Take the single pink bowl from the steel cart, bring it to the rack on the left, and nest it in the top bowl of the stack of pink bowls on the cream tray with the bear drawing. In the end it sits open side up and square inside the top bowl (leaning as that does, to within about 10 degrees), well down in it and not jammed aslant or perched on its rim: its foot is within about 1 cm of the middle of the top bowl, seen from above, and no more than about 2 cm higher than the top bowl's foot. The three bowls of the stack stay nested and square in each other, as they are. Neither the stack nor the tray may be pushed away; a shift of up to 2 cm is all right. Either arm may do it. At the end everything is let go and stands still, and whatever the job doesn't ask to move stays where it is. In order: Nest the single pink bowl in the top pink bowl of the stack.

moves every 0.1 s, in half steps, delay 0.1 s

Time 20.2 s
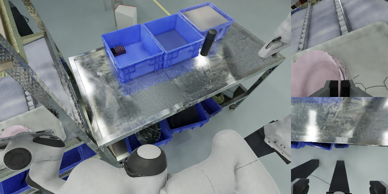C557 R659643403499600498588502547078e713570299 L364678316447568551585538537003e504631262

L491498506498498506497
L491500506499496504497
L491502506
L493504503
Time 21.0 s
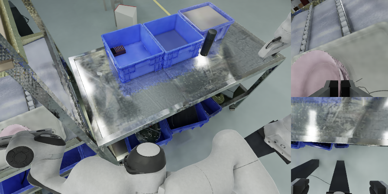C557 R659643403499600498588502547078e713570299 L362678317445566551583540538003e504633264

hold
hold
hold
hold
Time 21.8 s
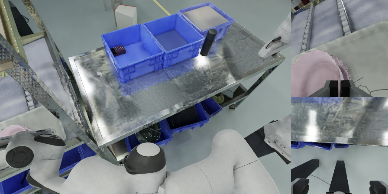C557 R659643403499600498588502547078e713570299 L362678316445567550583540539003e504633264

L503500502500502500526
L503500502500502500523
hold
hold
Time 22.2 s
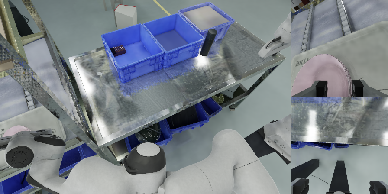C557 R659643403499600498588502547078e713570299 L362678316445567550583540539030e504633264

hold
hold
hold
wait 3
L503486492
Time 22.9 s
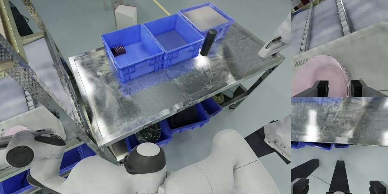C557 R659643403499600498588502547078e713570299 L362678317445567550583540539028e504633264

L505476489
L511460474
L519448459
L530442433498502499540
L542440412497502498540
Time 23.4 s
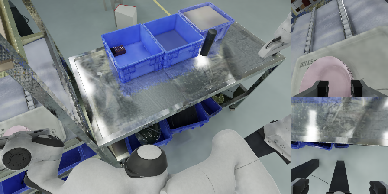C557 R659643403499600498588502547078e713570299 L362673314444565551583540540035e505630261

L549452398497502498537
L557466393495502497516
L553482410495502497505
L546492430495502497500
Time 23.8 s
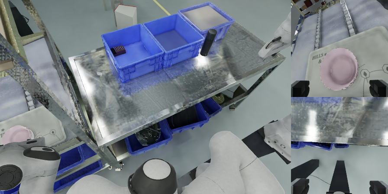C557 R659643403499600498588502547078e713570299 L367665299443565550582540540077e509622249

L533500462
L522502486
L513502499
L508500503
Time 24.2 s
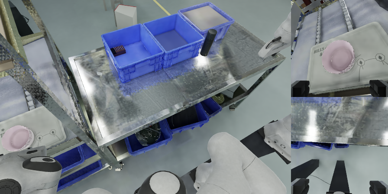C557 R659643403499600498588502547078e713570299 L371665292444566550583540539077e513618242

L506498499
L503498495
L502498494
L500500493
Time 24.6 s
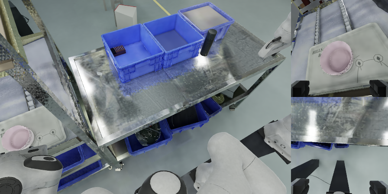C557 R659643403499600498588502547078e713570299 L372664293445567550583540538077e513618242

L499502494
L499502497
hold
hold
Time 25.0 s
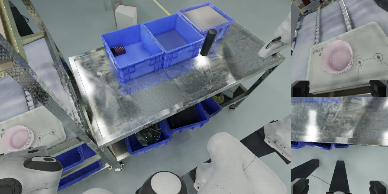C557 R659643403499600498588502547078e713570299 L372664292445567550583540538077e514618242

hold
hold
hold
hold
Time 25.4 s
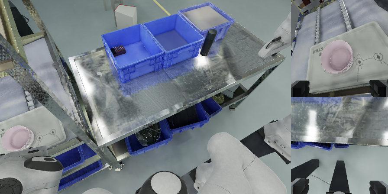C557 R659643403499600498588502547078e713570299 L372664292445567550583540538077e514617242

hold
hold
hold
hold
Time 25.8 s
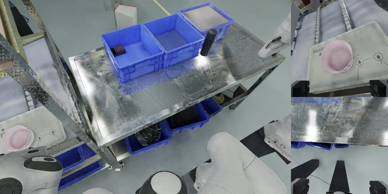C557 R659643403499600498588502547078e713570299 L372664292445567550583540538077e514617242

hold
hold
hold
hold
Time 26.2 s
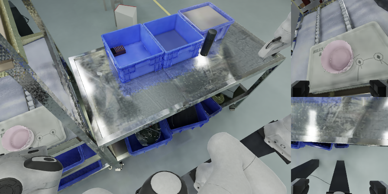C557 R659643403499600498588502547078e713570299 L372664292445567550583540538077e514617242

done
